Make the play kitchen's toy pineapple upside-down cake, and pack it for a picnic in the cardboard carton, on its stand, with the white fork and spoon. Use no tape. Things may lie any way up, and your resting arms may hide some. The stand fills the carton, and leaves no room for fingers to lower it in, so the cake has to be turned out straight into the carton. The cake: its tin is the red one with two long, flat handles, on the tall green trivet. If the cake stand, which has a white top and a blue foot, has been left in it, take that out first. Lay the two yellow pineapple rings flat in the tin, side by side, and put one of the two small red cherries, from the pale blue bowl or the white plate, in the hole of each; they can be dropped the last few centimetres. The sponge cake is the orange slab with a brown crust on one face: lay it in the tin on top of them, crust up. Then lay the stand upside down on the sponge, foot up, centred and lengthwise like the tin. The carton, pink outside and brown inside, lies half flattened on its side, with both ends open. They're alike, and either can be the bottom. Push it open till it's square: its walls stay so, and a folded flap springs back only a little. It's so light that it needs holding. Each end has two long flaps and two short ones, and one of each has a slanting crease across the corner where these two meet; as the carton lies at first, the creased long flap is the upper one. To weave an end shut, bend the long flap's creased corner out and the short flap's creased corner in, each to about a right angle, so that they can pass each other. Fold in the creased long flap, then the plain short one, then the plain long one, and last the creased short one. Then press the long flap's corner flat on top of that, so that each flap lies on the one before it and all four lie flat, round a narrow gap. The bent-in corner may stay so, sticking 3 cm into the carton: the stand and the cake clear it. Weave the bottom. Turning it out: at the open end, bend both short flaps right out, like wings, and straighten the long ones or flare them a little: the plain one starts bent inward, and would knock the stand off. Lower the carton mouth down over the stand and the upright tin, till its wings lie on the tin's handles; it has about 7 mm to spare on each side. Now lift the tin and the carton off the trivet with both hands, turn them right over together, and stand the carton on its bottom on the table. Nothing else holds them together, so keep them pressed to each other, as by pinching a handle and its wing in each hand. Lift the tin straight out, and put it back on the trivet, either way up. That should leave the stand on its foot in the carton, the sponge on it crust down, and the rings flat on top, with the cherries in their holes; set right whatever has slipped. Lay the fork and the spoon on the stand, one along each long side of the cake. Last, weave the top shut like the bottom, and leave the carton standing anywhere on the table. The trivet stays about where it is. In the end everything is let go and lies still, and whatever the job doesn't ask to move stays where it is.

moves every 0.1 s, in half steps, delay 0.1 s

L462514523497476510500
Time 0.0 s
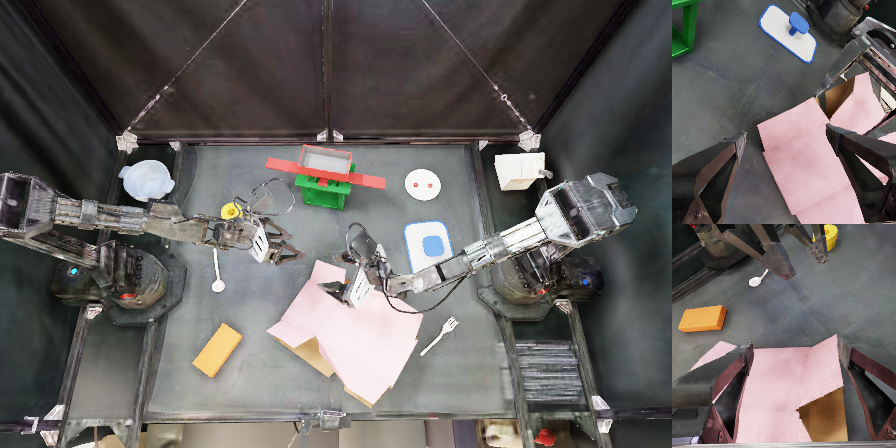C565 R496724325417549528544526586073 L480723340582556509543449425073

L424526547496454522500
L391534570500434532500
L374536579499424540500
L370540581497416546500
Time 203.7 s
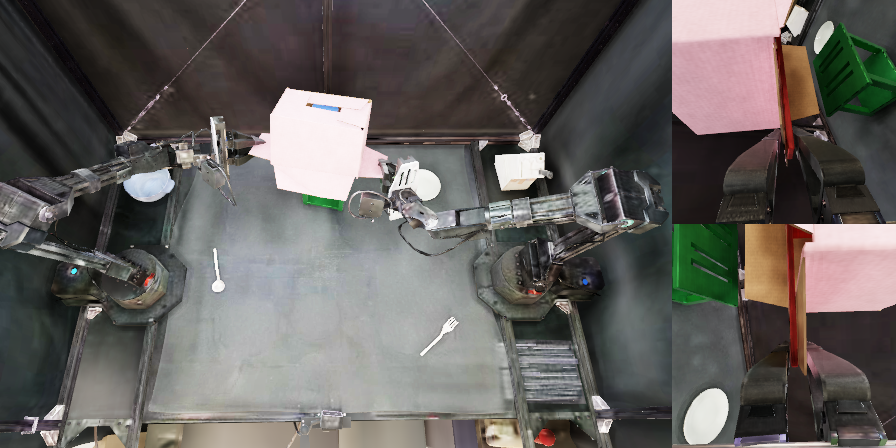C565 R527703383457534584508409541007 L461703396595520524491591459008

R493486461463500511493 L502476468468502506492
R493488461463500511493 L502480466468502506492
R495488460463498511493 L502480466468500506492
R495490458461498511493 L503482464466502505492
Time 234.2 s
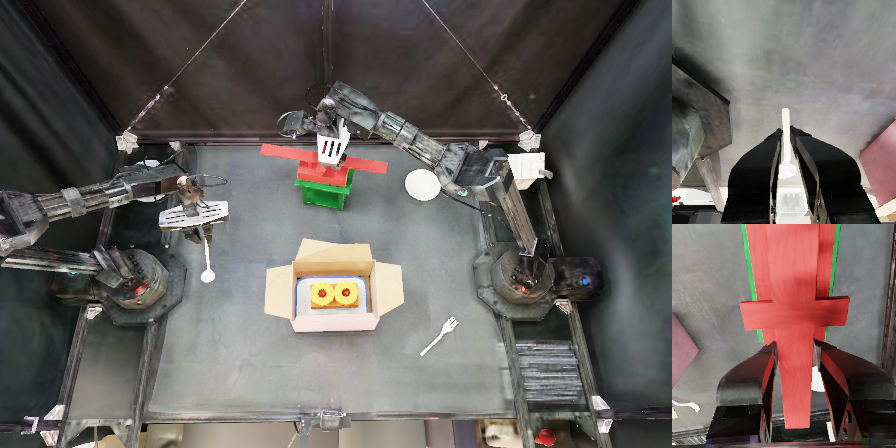C565 R503715391501600499521501598029 L424737345503597474598502518004

R500490500
R500490498
R500492498
R500492498
R500490498
R500490498
R500490498
R500496498
R500500498
R500510498
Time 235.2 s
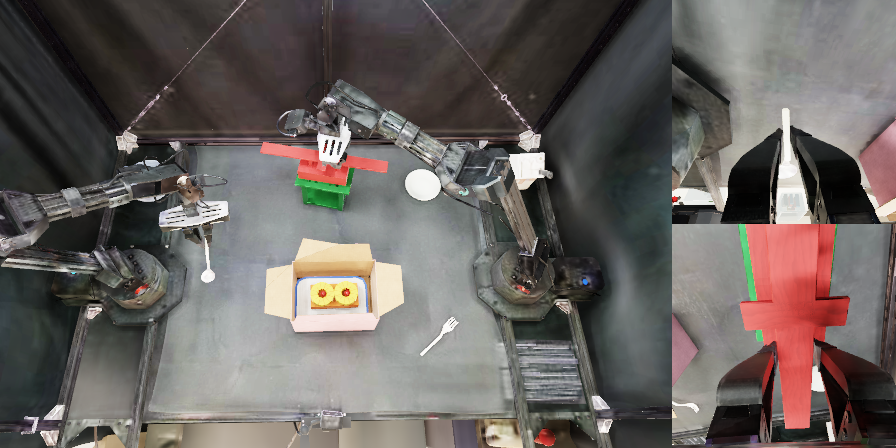C565 R503715391500600499522501598029 L424737345503597474598501518004

R500514498
R500512500500502502518
R500510500500502502518
R500506498500502500515
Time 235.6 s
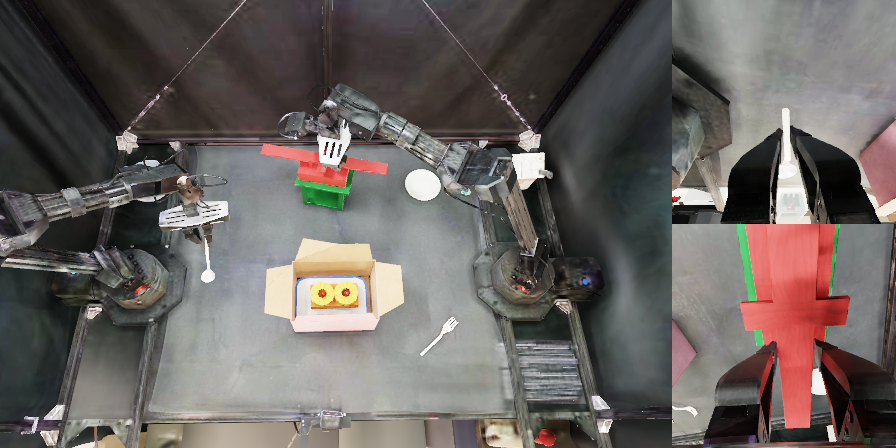C565 R503717391499600500522501598037 L424737345503597474598501518004

R502504498
R502496498
R504492496
R512464497 L502498500
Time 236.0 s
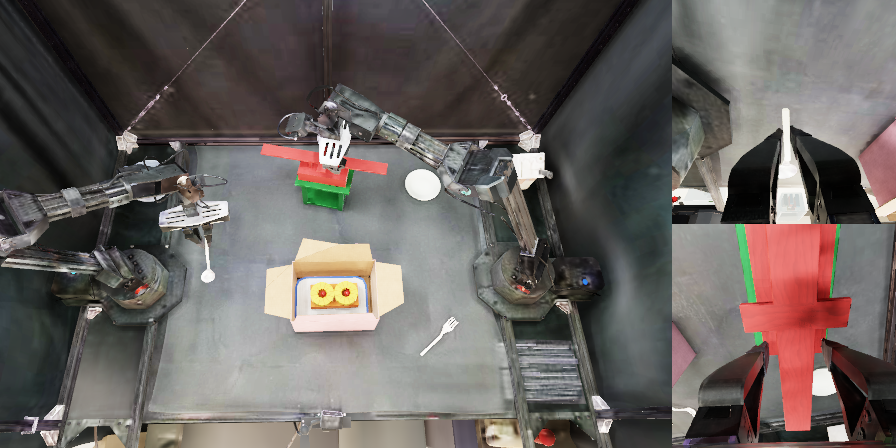C565 R503718391500600499522501598045 L424737345503597474598501518004

R517440493 L502498498500504498496
R540432469498498498500 L525484492500522494496
R564438447496498494500 L549472484503540490496
R589464410493494487492 L576458473503558486496
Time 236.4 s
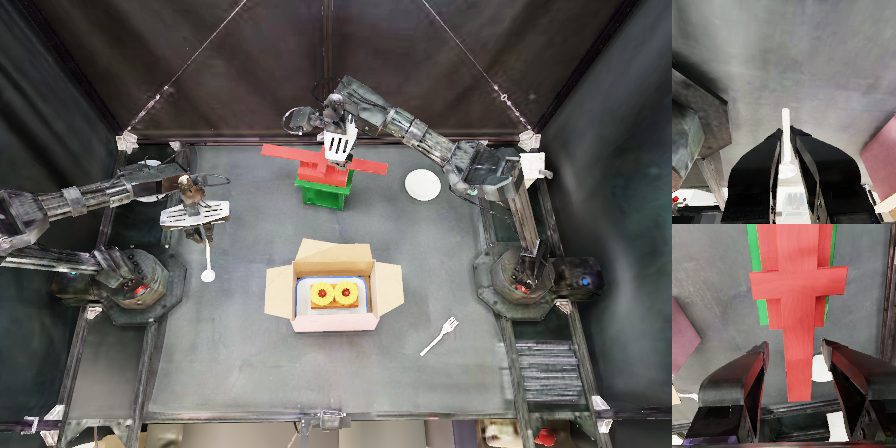C565 R508709389501600499522501598045 L426736344503597475599500512004

R601486383493490483492 L593450467503568482496
R598504361495484486490 L601446461503570482496
R595514353497480488494 L603444461505568480496
R591522352499474490494 L603442459503564480496
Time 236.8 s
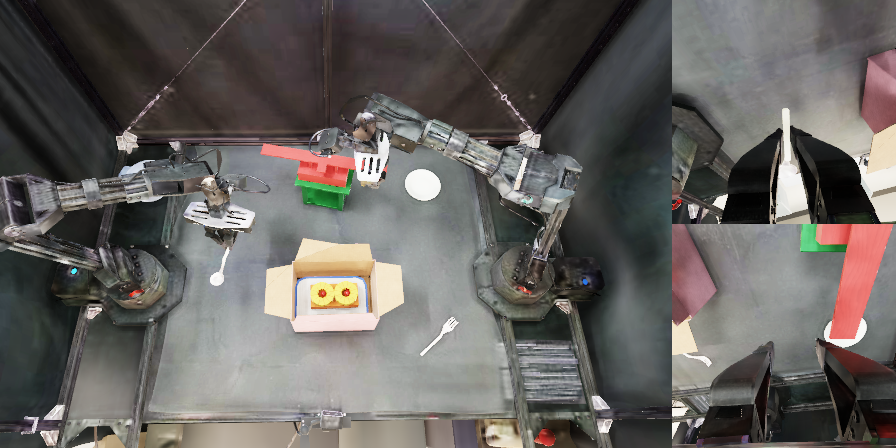C565 R526705369508600496515503599034 L441728339503597475595490472004

R589530354499470492500 L605442460504562478496
R583538354500464494500 L605442458504560478496
R579546353500460494500 L606440456504558478496
R571554351502452494500 L606440454504554476496
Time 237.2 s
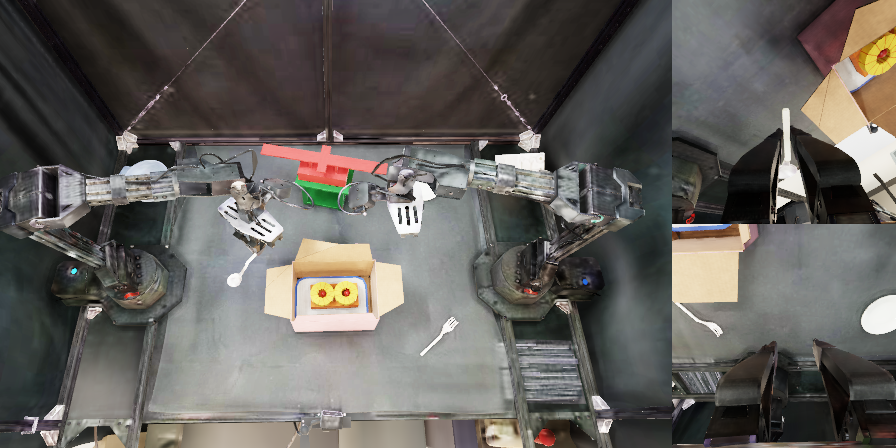C565 R541707344511599498496502600030 L459718333506597476576480438004

R565562350503446492500 L604440453504554476496
R555572350503442490500 L604438451504552474496
R547580351505442488500 L604438449502552472496
R535592356509446485500 L602436449504550470496
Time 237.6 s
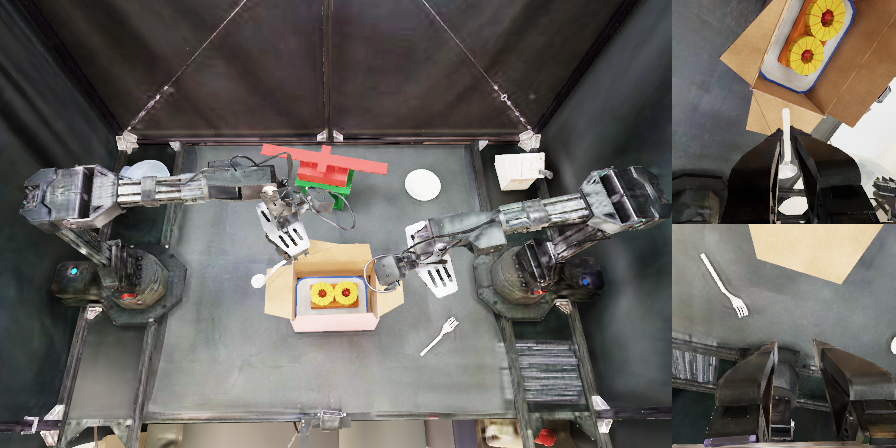C565 R552716318511599503464502593030 L478709325510596475549473417004

R524600357511448483500 L602436449504550470496
R505610372513460483500 L600436447504548468496
R489616381513470485500 L598438445504546468496
R484600419509482491500 L578470450504534474496
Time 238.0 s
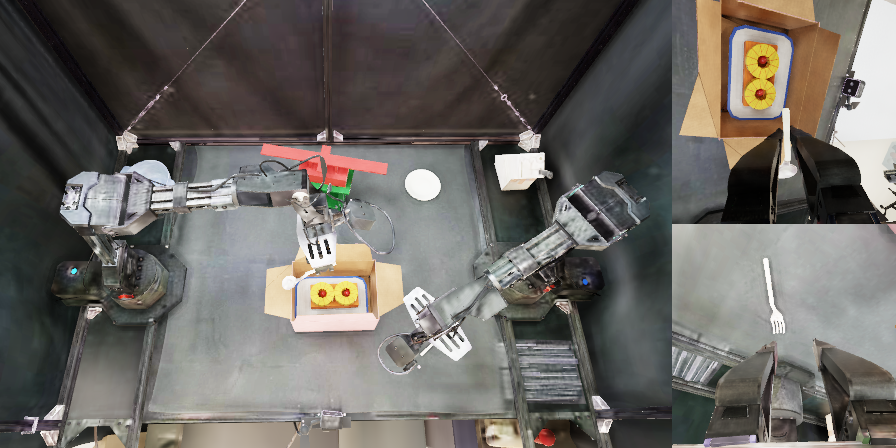C565 R554731294517598512439501579030 L496701318518595473517470406004

R491584453507490492500 L557502456503524480496
R497558482504496496500 L536528471501514488496
R502542494 L520538479499506490496
R506528496 L507544488498502494496
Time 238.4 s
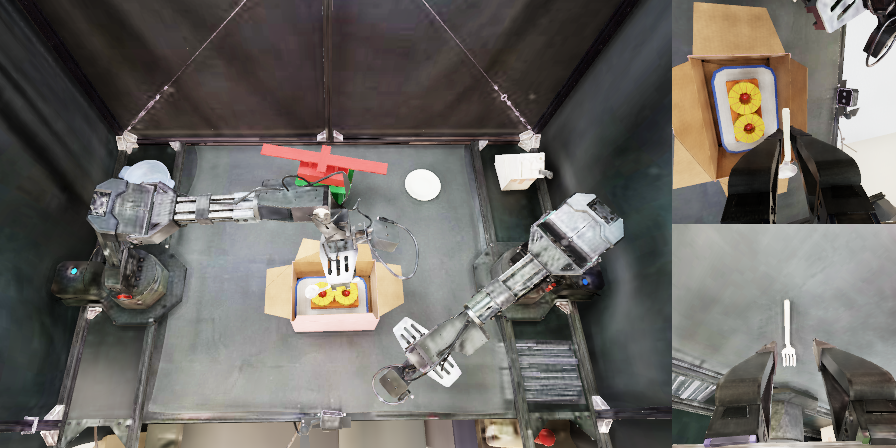C565 R552742286517597514434501575030 L506703312523593472502471404004

R510524499506500494500 L501546492
R512520501506500494500 L497544492
R512518499504500494500 L499544492
R510516501504500494500 L497538492
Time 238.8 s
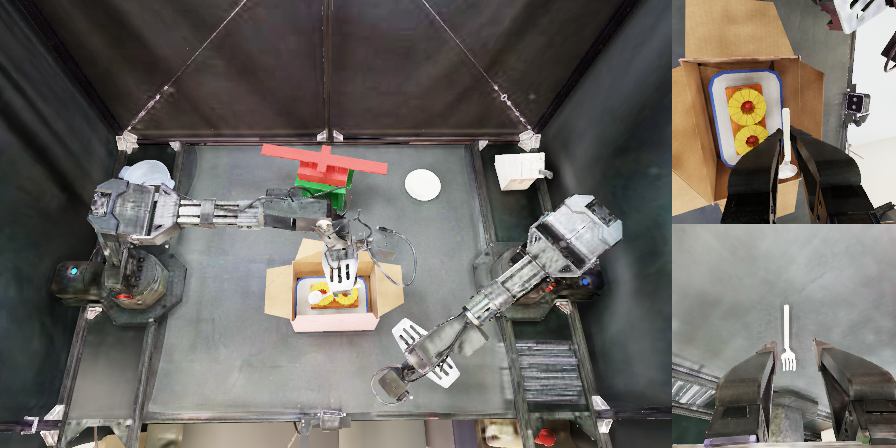C565 R551743286517597514434500575030 L506713311523593472502470404004

R510516499504500494500 L497530492
R510516499504498494500 L496516494
R510516501504500494500 L496504494
R510516501504500494500 L496496494
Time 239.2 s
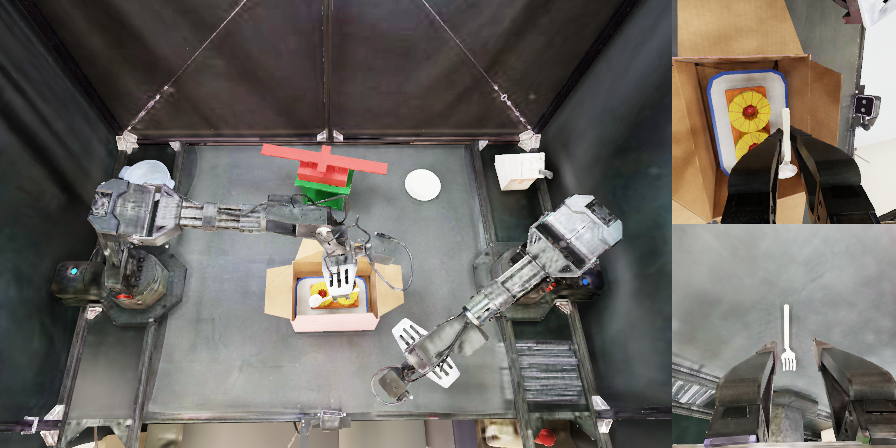C565 R552743286517597515434500575030 L506719311524593472502470405004

R510516501504500494500 L498492494
R510516499504498494500 L498492494
R510516501504500494500 L498492494
R510516501504500494500 L496490494
R510516499504498494500 L498490494
R510516501504500494500 L498490494
R508516499504500496500 L498490494
R510516499504498494500 L498490494
R510516501504500494500 L498490494
R510516501504500494500 L498490494
R510516499504498494500 L496490496
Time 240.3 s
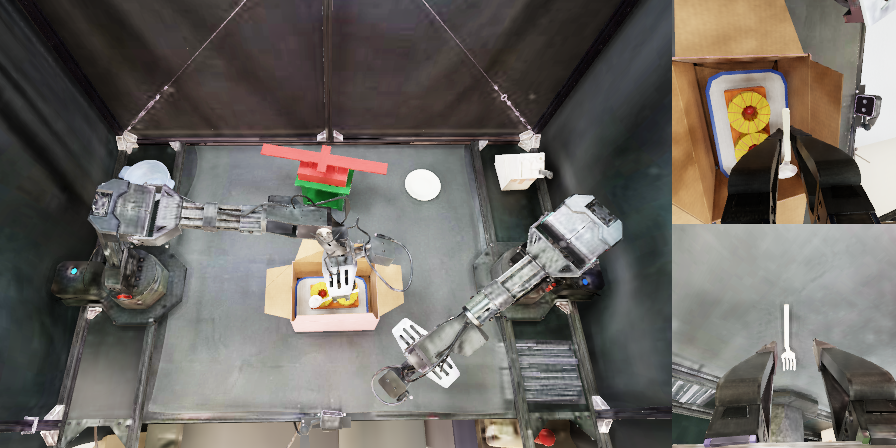C565 R552743286517597515434500575030 L506720311523593471502470405004

R510516499504498496500 L498490498
R508516499504500496500 L498490498
R510516499504500494500 L500488500
R510516501504500494500 L500488500
R510516501504500494500 L500488498
R510516499504498494500 L500488498
R510516499504498494500 L500488498
R510516501504500494500 L500488500
R508516499504500496500 L500488498
R510516501504500494500 L498488498
R510516501504500494500 L500492500
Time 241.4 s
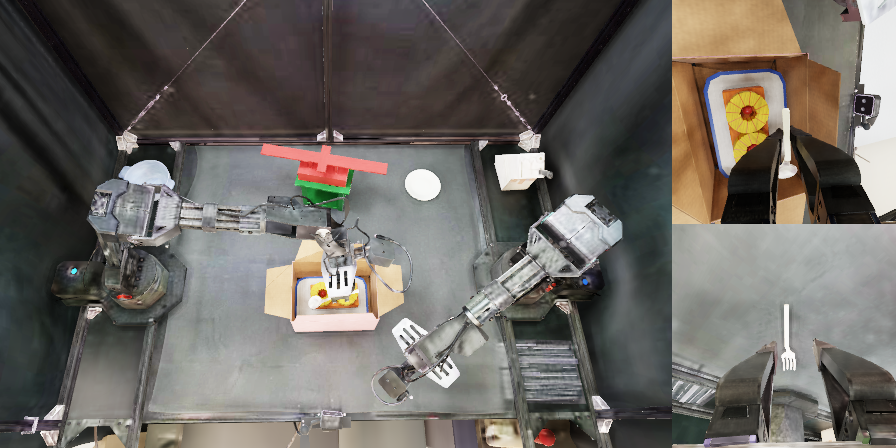C565 R552743286517597515434500575030 L506720310524593471501470405004

R510516499504498496500 L500494500
R510516501504500494500
R510516499504500494500
R512530501504500494500 L498508494498502500496
R516542503506498494500 L499518488498504500496
R522556506507498492500 L499530484498504500496
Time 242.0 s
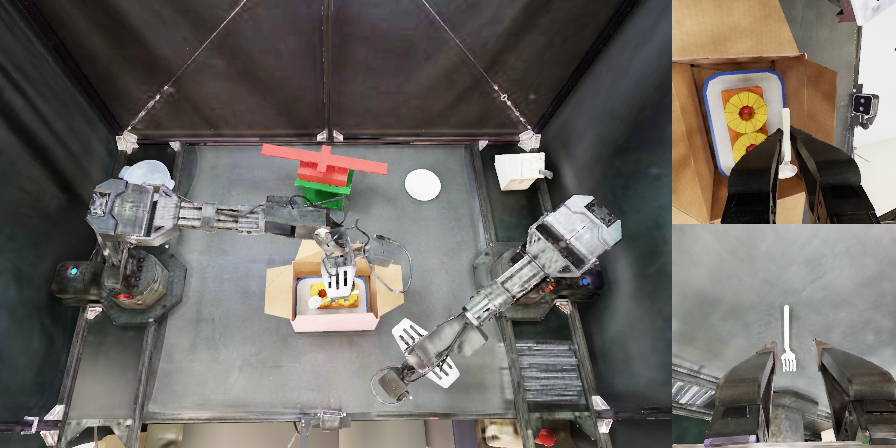C565 R552744286517597515434500575030 L506720310524592470500470405004

R525562508507498492500 L499540484496504500496
R522548506507500492500 L499534488
R520542503506500494500 L498536494
R520542503506498494500 L498542496
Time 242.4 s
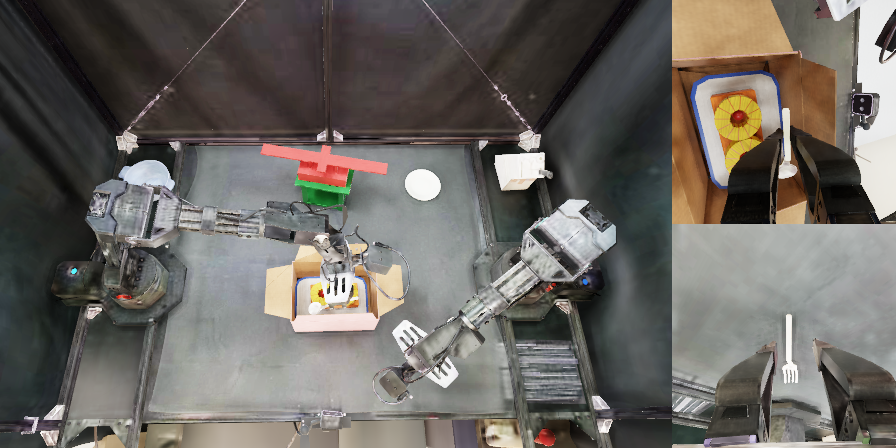C565 R553751287518597515434500575030 L506723308525592468497468405004

R520538503504498494500 L500540496
R520534505504498494500 L498540496
R520532505504500494500 L498536498
R518530505506500494500 L498536498
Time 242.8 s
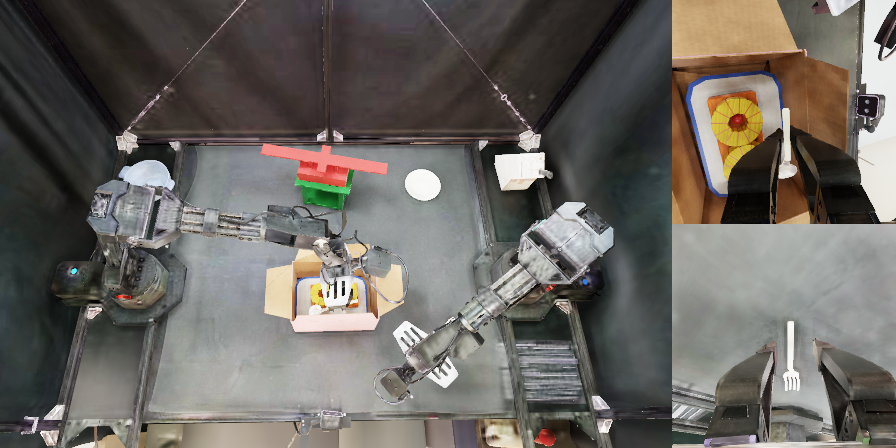C565 R554754287518597515434500575030 L506727307525591468497468405004

R516526505506498494500 L500530498
R516526505505500492500 L498532500
R518528505504498494500 L498532500
R518528505504498494500 L498530500
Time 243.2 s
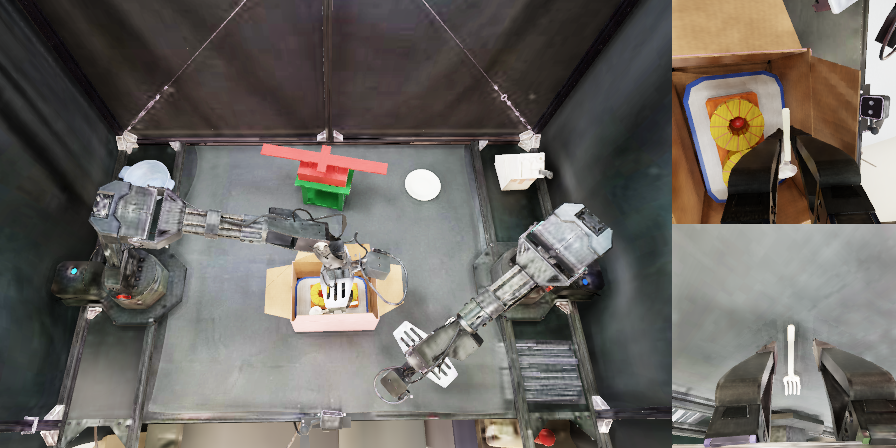C565 R554756287518597516434500575030 L506730307525591468497468405004

R518526505506498494500 L500526500
R516524505504500494500 L498524500
R516520505504500494470 L498522500
R516518503504498494470 L498520500
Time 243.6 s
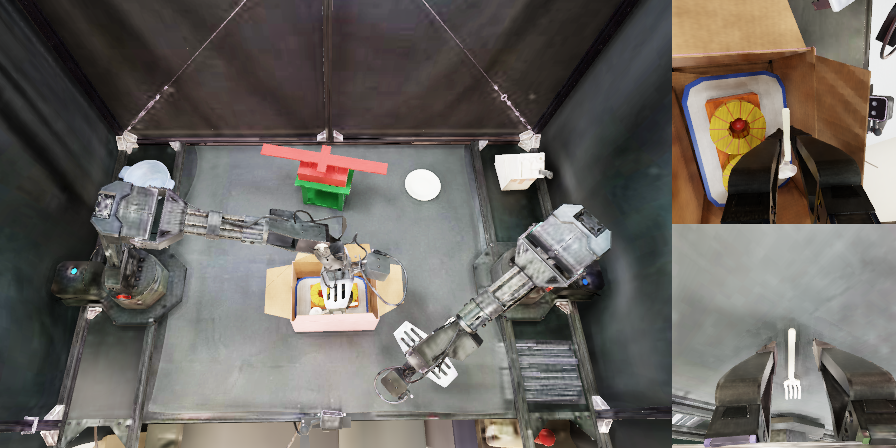C565 R554757288518597516434500575023 L506731307525591468497468405004

R514518503504498494484 L498518500
R514518503504498494500 L498518500
R516518505506498494500 L498512500
R516518505507500492500 L498512500
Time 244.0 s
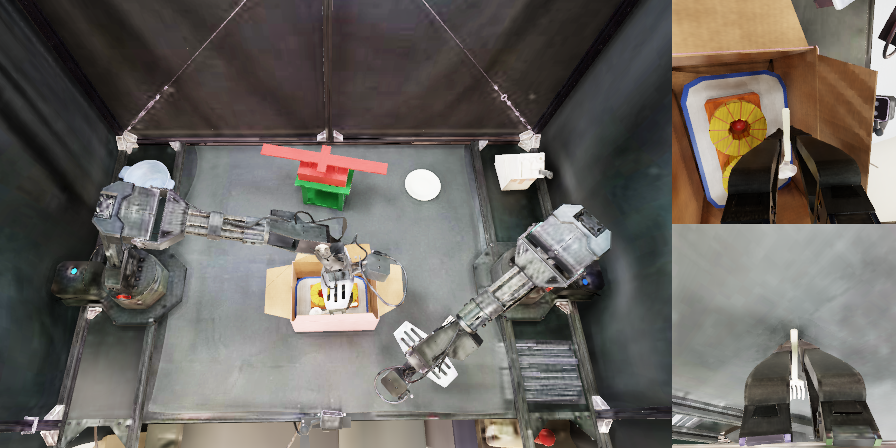C565 R555757288518597515434500575004 L506732307525591468497468405004

R516518505505500492496 L498512500
R516516503504498494496 L498510500
R514518503504498494496 L498510500
R514518505504500494496 L498510500
R514518505504500494496 L498510500
R514518503504498494496 L498510500
R514518503504498494496 L500508500
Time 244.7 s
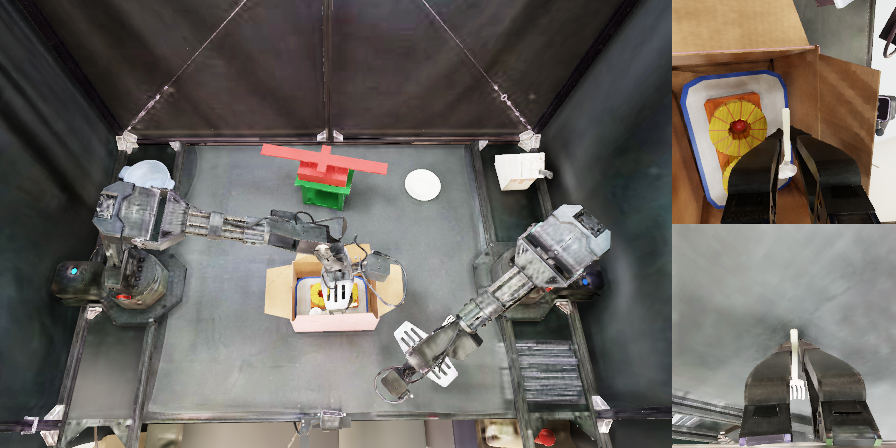C565 R555757288518597516434500575004 L506733307524592468498468405004

R514518503504500494496 L500504500
R514518505504500494496
R514518503504498494496
R516516505504498494496
R514518503504500494496
R514516503504500494496
R514516503504498494496
R514518503504498494496
R514518505504500494496
R514518503504500494496
R514518503504498494496
R516516505504498494496
R514518503504498494496
R514516505504500494496
R514516505504500494496
R516516505504500494496
R514518503504498494496
R514516503504498494496
R514518503504500494496
R514518503504500494496
R514518503504498494496 L500502500500500500514
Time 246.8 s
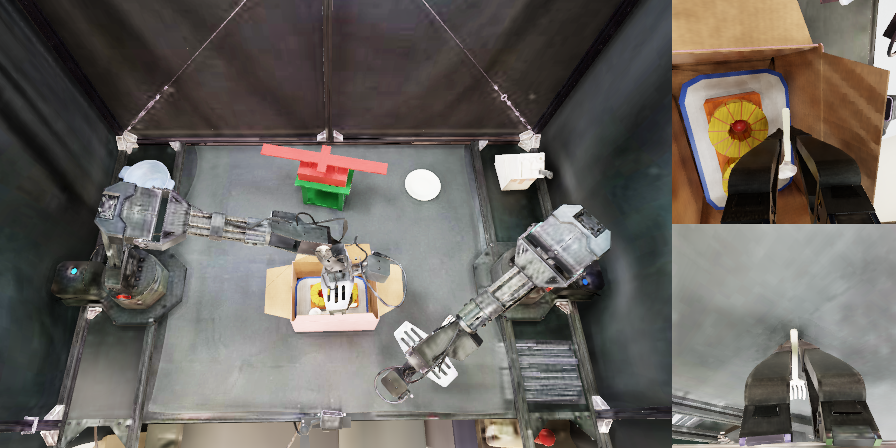C565 R555757288518597516434500575004 L506733307524592468498468405004

R514518503504498494496 L500502500500500500511
R514518505504500494496 L498504500500500502507
R514516505504500494496 L500504500
R516516505504498494496 L500500500
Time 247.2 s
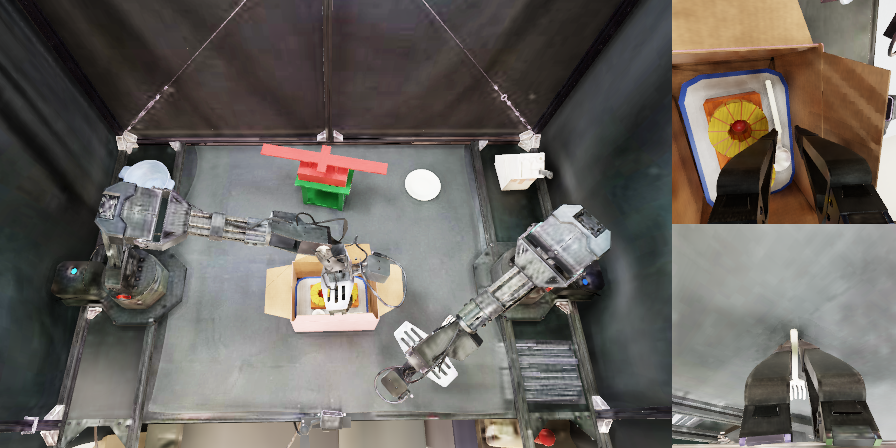C565 R555757288518597516434500575004 L506734307523592468498468405014

R514518503504498494496
R514516503504500494496 L502480504
R516516505504500494496 L501462508
R514508503504498494496 L503436514
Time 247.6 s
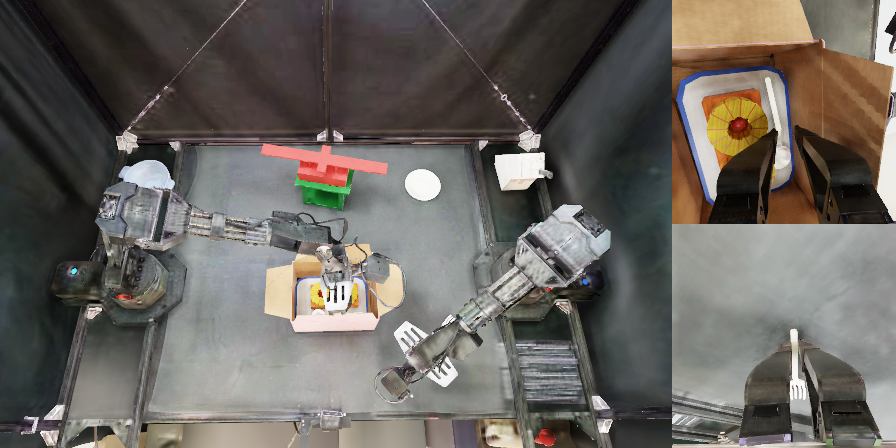C565 R555757288518597516434500575004 L505733307522592468497468405014

R514498503504498494496 L505416518
R514482505504500494496 L496394524500498494500
R512468503 L488382527500498494500
R504444500 L480386523499492490505
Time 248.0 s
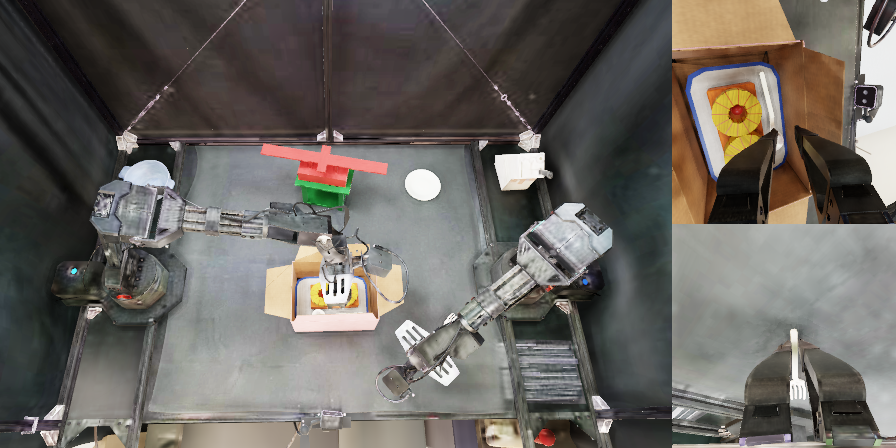C565 R556755289520597517434500575004 L504723308520592468496468405014

R498424500500502500496 L477396516495488486505
R477408508495510510496 L474424500490480475510
R460400519491516517496 L467452486486474471508
R442398532488524523496 L468476478485466463512
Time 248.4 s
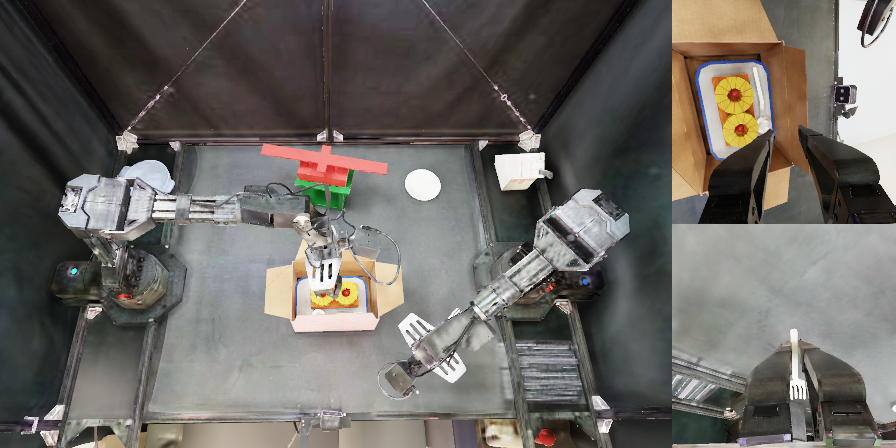C565 R554740289516598514436500577004 L500708309531589466500464407023

R433398535488528525496 L470488474485464461508
R427402539490530525496 L468500476485462457510
R421404538490530523496 L465506485485460455507
R417410542492530522496 L456512503488458451500
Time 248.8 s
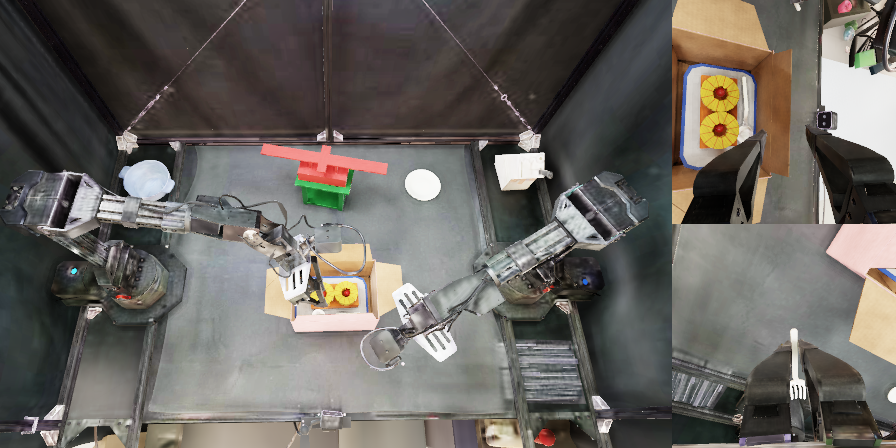C565 R542721295501600504449497586004 L494707305558575469511455412037

R413414544495532520496 L449514514488458449500
R408422547497532518496 L437508515486462443500
R402428551497532516496 L427504515487466437500
R394444554499532512496 L426500493484472441500
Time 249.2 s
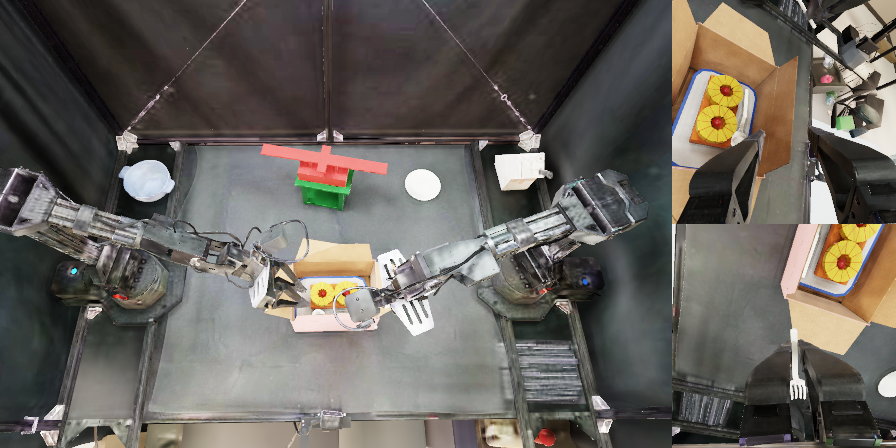C565 R527704303487599501466495594004 L485709306585549481515442420039

R389454558499532510496 L429504479478476450500
R385472560502532506496 L425520478470474468500
R383484564502532504496 L421534488463468481500
R387512562502530500496 L425540515465458489500
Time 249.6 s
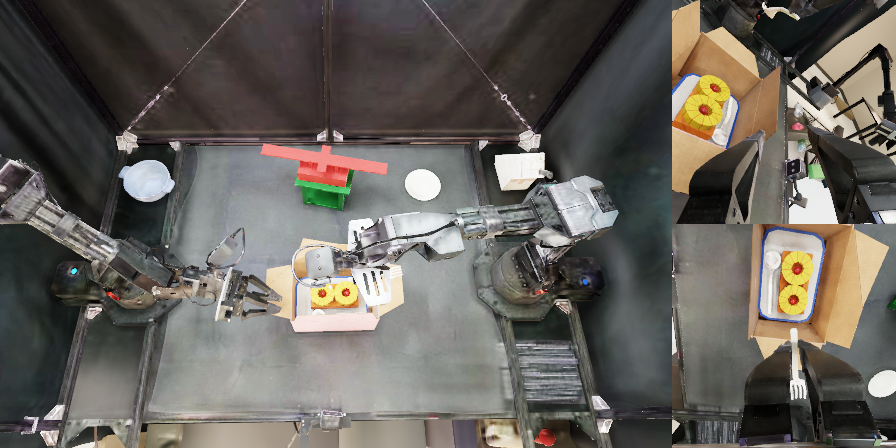C565 R509694314480598503485494599004 L472708302597520491509426433039

R396534557502526498496 L429542537468450496500
R425562539500518496496 L442548550470446496500
R452580521500510496496 L454552553470444494500
R473580506 L463566541465444485500
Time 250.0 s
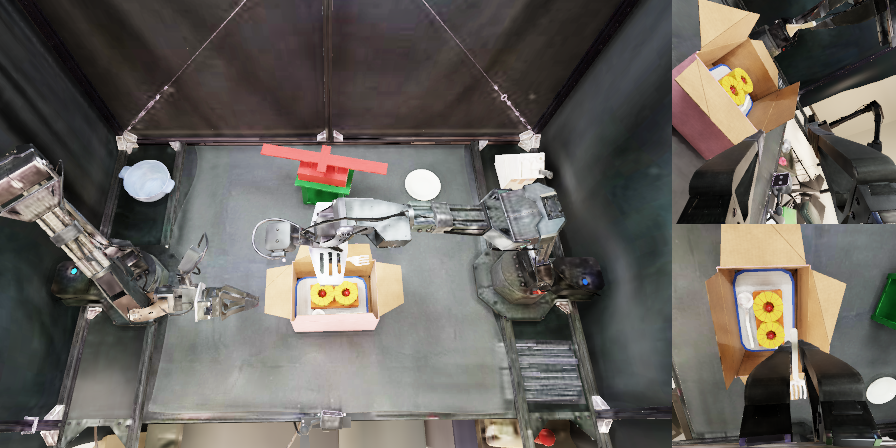C565 R493698323480598506498493600004 L461714307598515515521412458039

R488582499 L468578532460442477500
R494580500 L475574514460452467500
R498576500 L481568507465462461500
R498568500 L488544503482478473500
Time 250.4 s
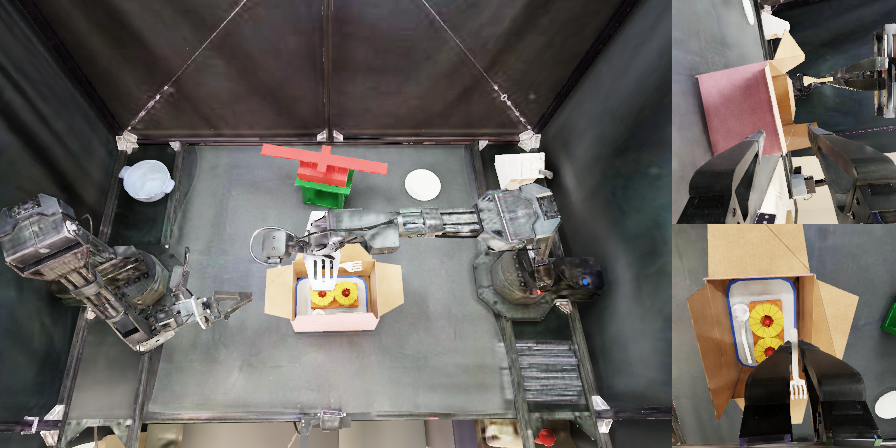C565 R491710323481598506498493600004 L456726311590510543514401493039

R500560502 L494524504497490488500
R500542502 L498510504
R500528500 L500504502
R500516500
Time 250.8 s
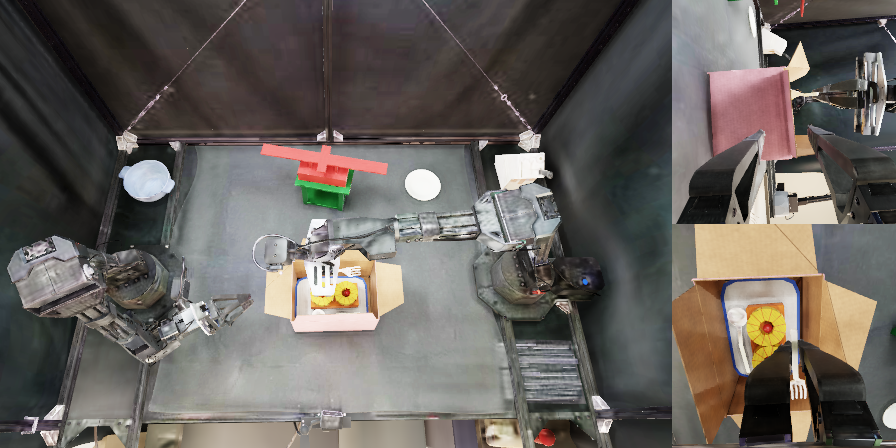C565 R491717323481598506498493600004 L455730312587505549506400500039

R500514500
R500514500
R500514502
R500514500
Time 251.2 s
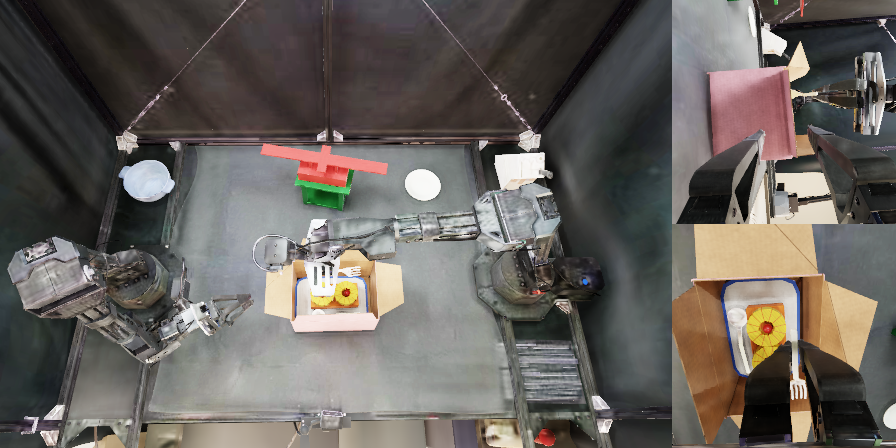C565 R491717323481598506498493600004 L455730312587505549506400499039

R500514500
R500514500
R502514502
R500512500
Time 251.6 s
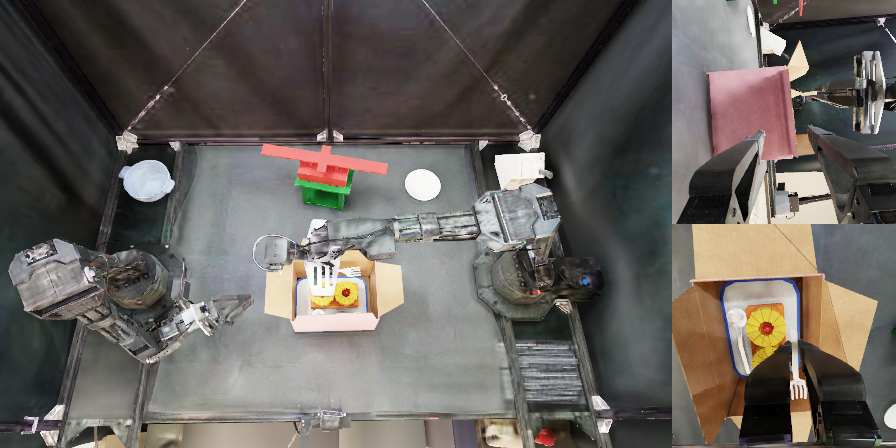C565 R491717323481598507499493600004 L455730312587505549506400499039

R500508502
R500506502
R500504502
R500504500
R500504500
R500504500
R500504500
R500504500
R500504500
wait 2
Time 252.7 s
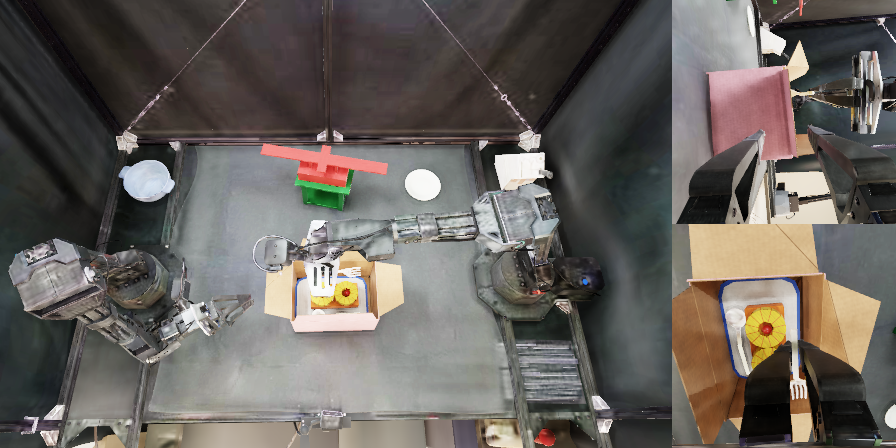C565 R491718323482598507499493600004 L455730312587504549506400499039

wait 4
R502510504500502502496 L509498515500500502496
R503520508498506504496 L518496527500500504500
R505530512496508506496 L527494546499498508492
R505530516495510508496 L530494552499500510494
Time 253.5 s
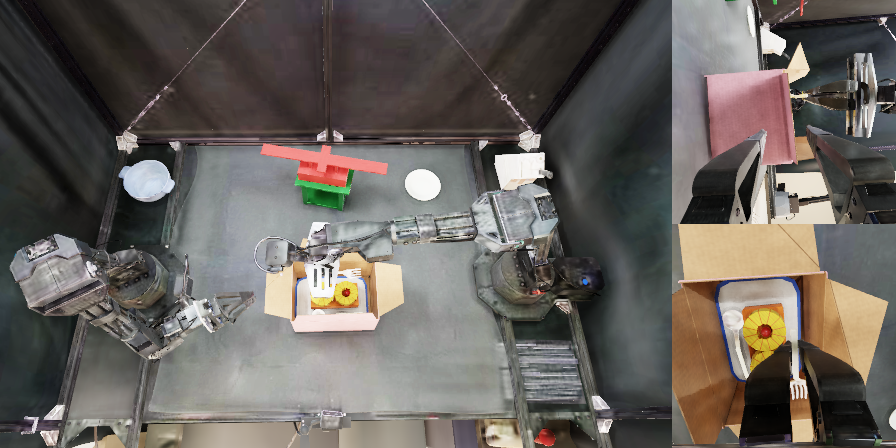C565 R492722324482598507501493600004 L457730314587505549507400499035

R505528512495506508496 L533494549499500508494
R503524510498504506496 L529496542499502508500
R502514504 L520498526
R500512502 L517500519
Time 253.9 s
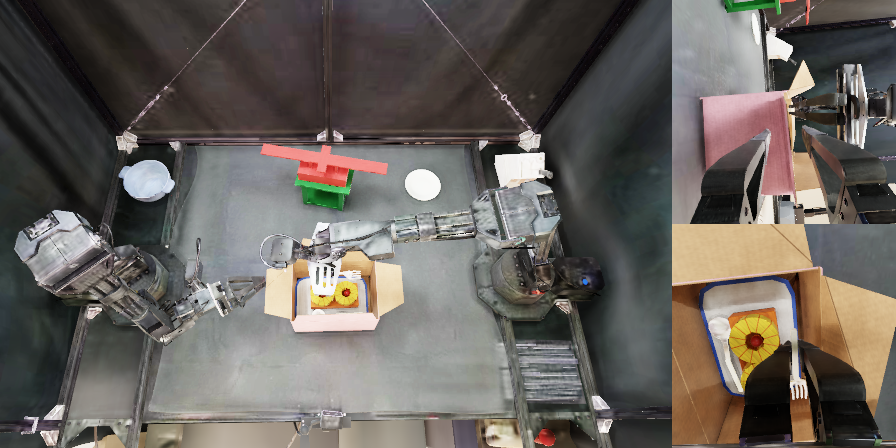C565 R492729326480598506505495600004 L463729322586510549511401500028

R502514500 L517500513
R502514502 L515498515
R502508500 L509498511
R500508500 L508498507
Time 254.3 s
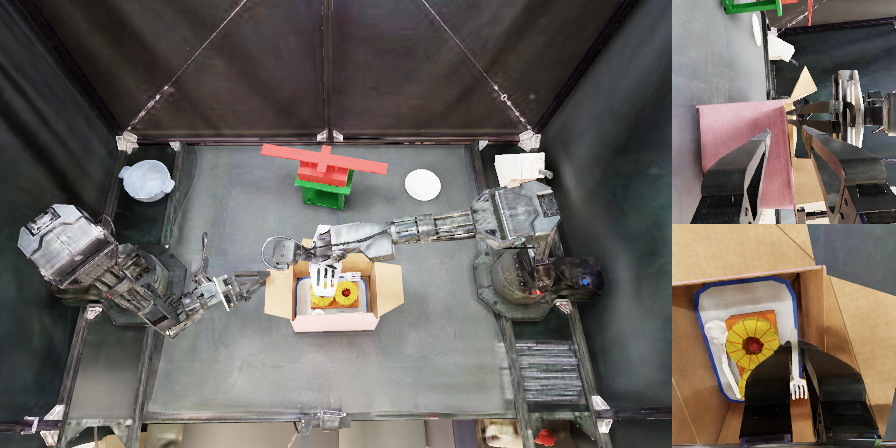C565 R492732326479598506506496600004 L465729325587511549512401500028

R500512500 L508500505
R500514500 L508500505
R502518500 L506500504
R502518500 L504498500
